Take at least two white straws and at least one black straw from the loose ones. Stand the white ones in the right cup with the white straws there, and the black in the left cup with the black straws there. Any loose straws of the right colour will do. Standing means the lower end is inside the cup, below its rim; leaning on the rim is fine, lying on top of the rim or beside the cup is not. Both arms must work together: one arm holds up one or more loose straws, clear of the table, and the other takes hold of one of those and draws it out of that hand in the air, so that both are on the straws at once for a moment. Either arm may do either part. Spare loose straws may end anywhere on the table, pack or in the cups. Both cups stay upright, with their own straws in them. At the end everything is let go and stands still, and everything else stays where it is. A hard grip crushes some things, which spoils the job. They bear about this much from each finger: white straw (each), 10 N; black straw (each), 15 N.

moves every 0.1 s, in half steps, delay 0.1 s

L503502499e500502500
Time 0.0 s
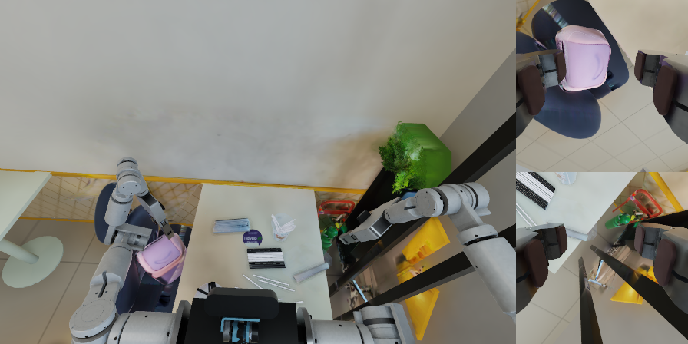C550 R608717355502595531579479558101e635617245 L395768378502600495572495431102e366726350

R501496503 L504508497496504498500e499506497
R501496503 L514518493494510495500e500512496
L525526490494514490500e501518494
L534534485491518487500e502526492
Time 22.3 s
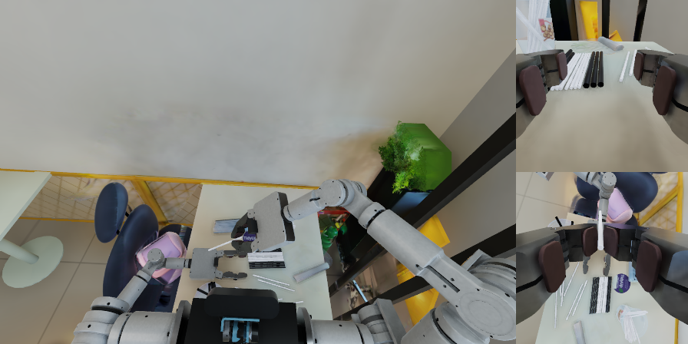C550 R489705338443582508490483598019e607610269 L496819352599515504504503400100e360786273

hold
hold
hold
hold
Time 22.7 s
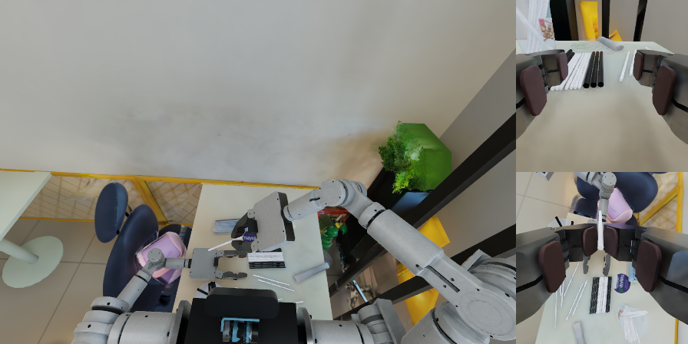C550 R489705338443582508490483598019e607610269 L496819352599515504504503400101e360786273

hold
hold
hold
hold
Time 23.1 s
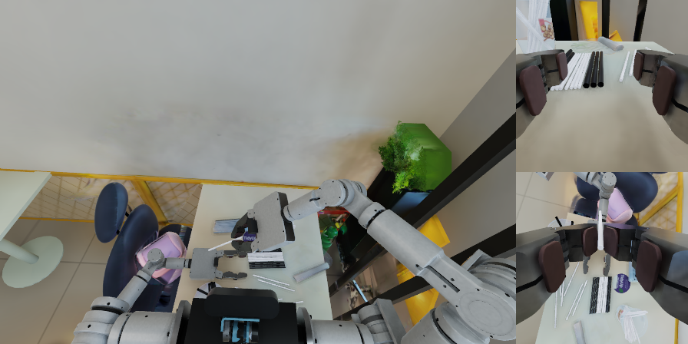C550 R489705338443582508490483598019e607610269 L496819352599515504504503400100e360786273

hold
hold
hold
hold
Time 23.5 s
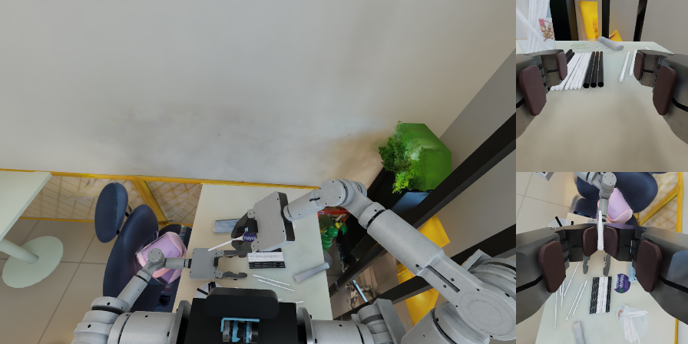C550 R489705338443582508490483598019e607610269 L496819352599515504504503400101e360786273

hold
hold
hold
hold
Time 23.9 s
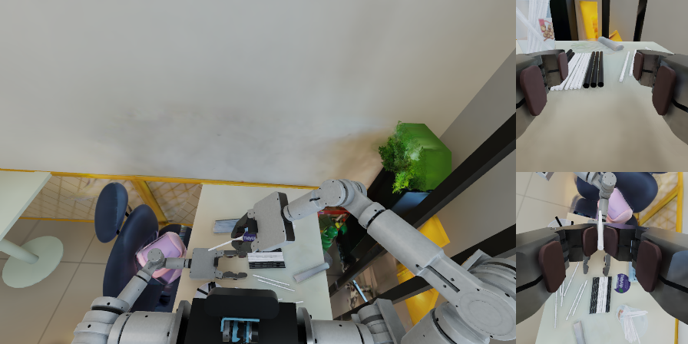C550 R489705338443582508490483598019e607610269 L496819352599515504504503400100e360786273

hold
hold
hold
hold
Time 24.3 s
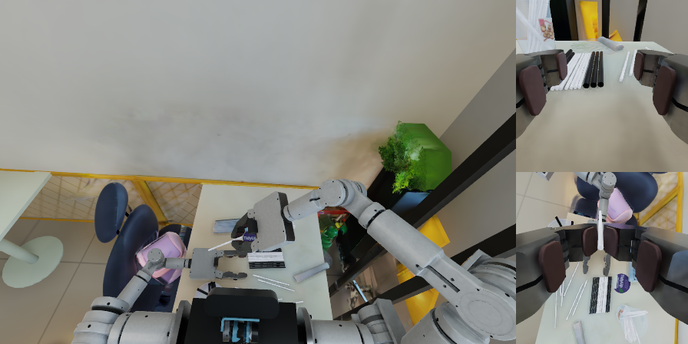C550 R489705338443582508490483598019e607610269 L496819352599515504504503400100e360786273

hold
hold
hold
hold
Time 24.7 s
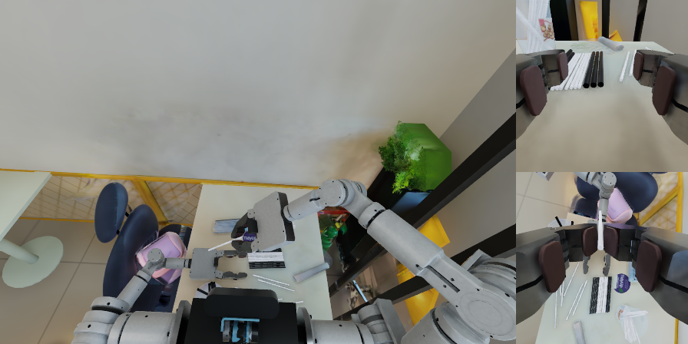C550 R489705338443582508490483598019e607610269 L496819352599515504504503400101e360786273

hold
hold
hold
hold
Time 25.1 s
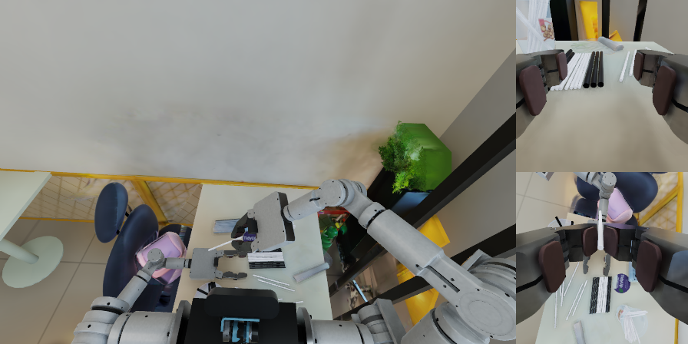C550 R489705338443582508490483598019e607610269 L496819352599515504504503400100e360786273

hold
hold
hold
hold
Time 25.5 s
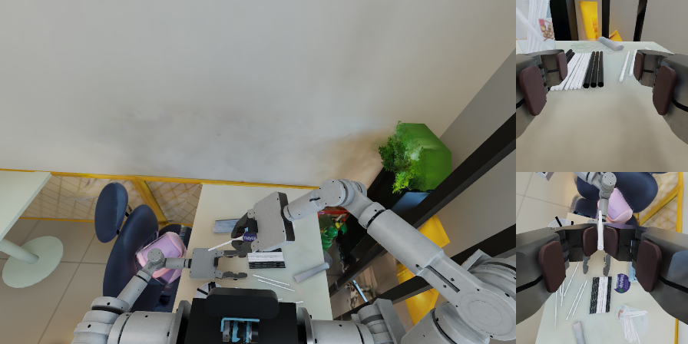C550 R489705338443582508490483598019e607610269 L496819352599515504504503400101e360786273

hold
hold
hold
hold
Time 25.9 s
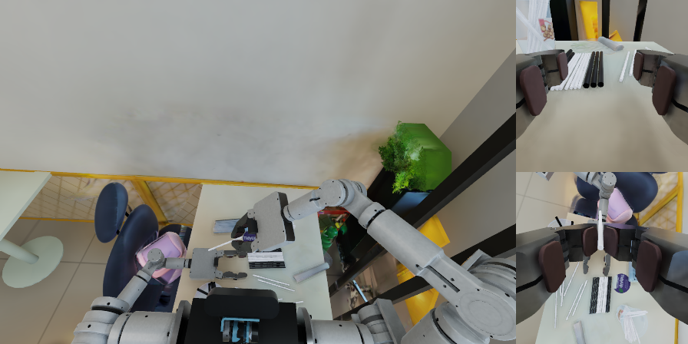C550 R489705338443582508490483598019e607610269 L496819352599515504504503400100e360786273

hold
hold
hold
hold
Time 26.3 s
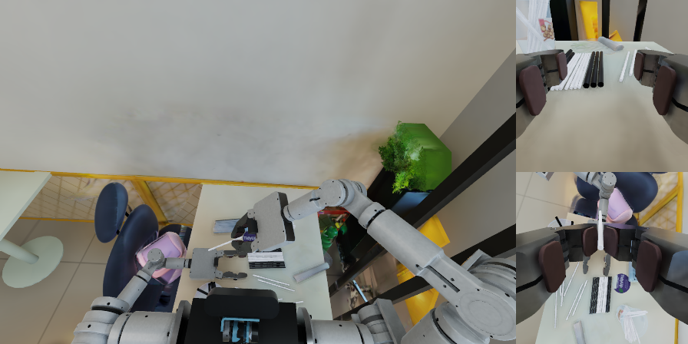C550 R489705338443582508490483598019e607610269 L496819352599515504504503400101e360786273

hold
hold
hold
hold
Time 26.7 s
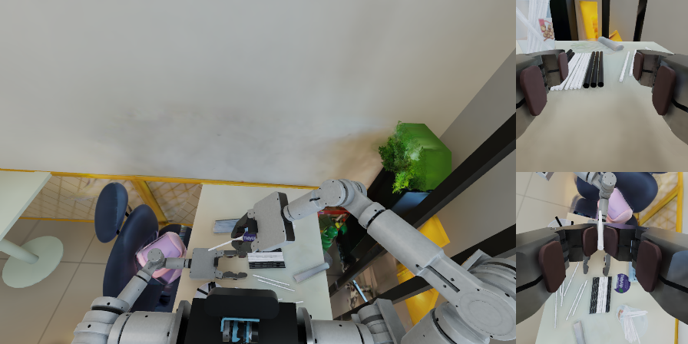C550 R489705338443582508490483598019e607610269 L496819352599515504504503400100e360786273

hold
hold
hold
hold
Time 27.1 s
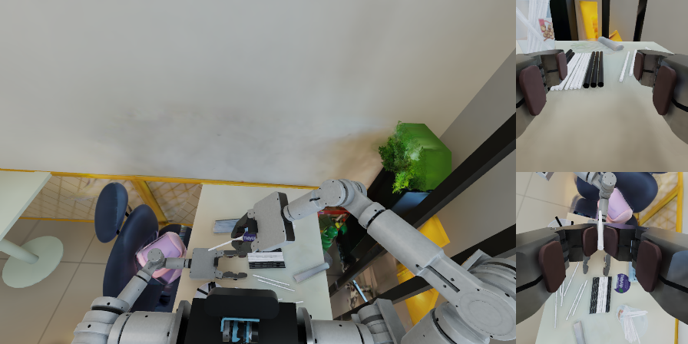C550 R489705338443582508490483598019e607610269 L496819352599515504504503400100e360786273

hold
hold
hold
hold
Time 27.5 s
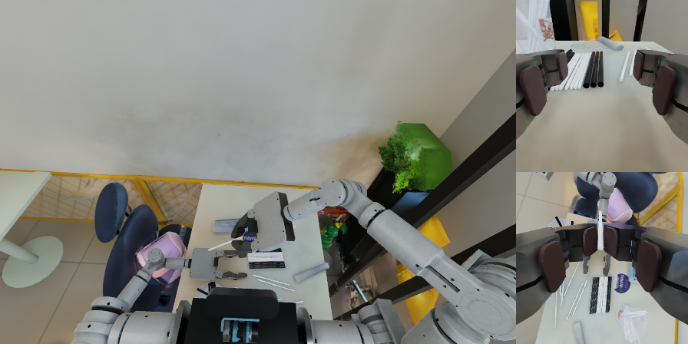C550 R489705338443582508490483598019e607610269 L496819352599515504504503400101e360786273

hold
hold
hold
hold
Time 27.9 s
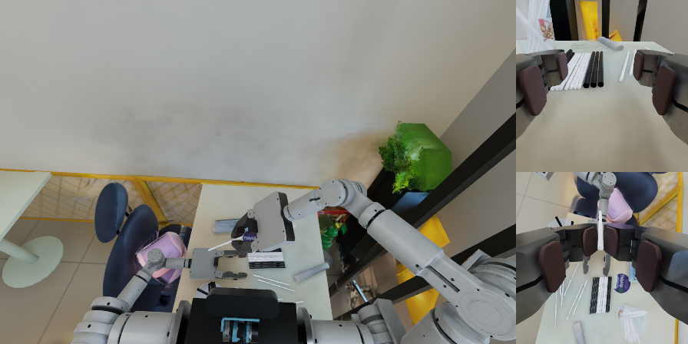C550 R489705338443582508490483598019e607610269 L496819352599515504504503400100e360786273

hold
hold
hold
hold
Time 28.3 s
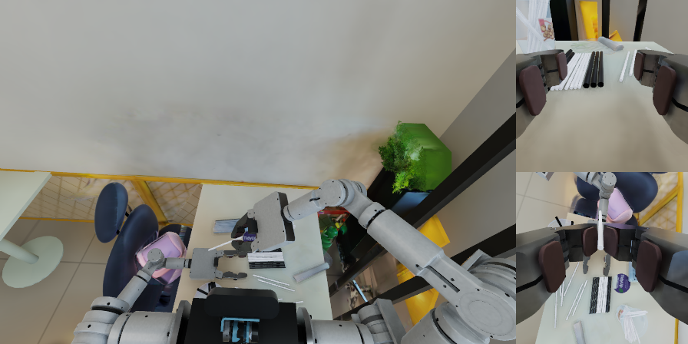C550 R489705338443582508490483598019e607610269 L496819352599515504504504400101e360786273

hold
hold
hold
hold
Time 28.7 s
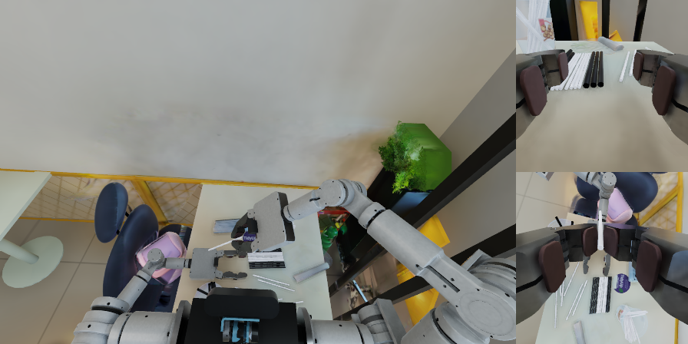C550 R489705338443582508490483598019e607610269 L496819352599515504504503400100e360786273

hold
hold
hold
hold
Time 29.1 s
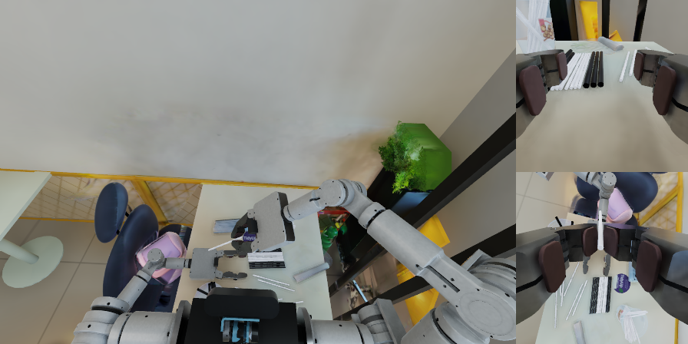C550 R489705338443582508490483598019e607610269 L496819352599515504504503400100e360786273

hold
hold
L503506499501500498460
L503512499501500498460
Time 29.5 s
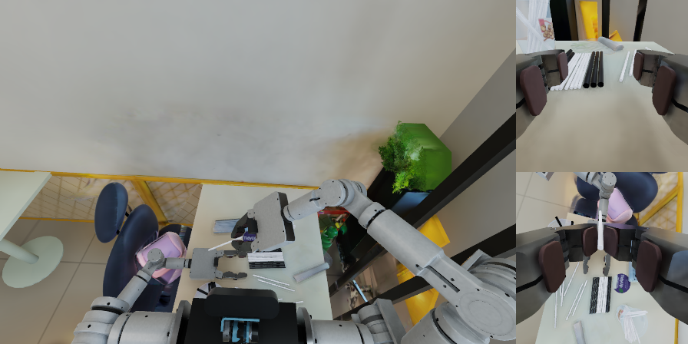C550 R489705338443582508490483598019e607610269 L496820352599515504503504400076e360786273

L504514502499500497476
L504512502501500498471
L504510502
L502510501498498499509
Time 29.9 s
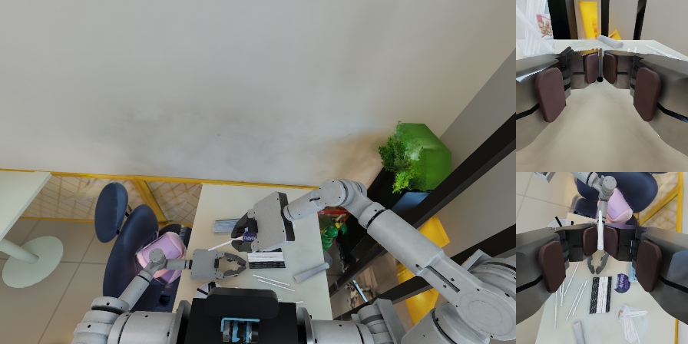C550 R489705338443582508490483598019e607610269 L496823352599514504503504400026e362787273

L500510500
L500508500
L500508500501500498500
L500506500
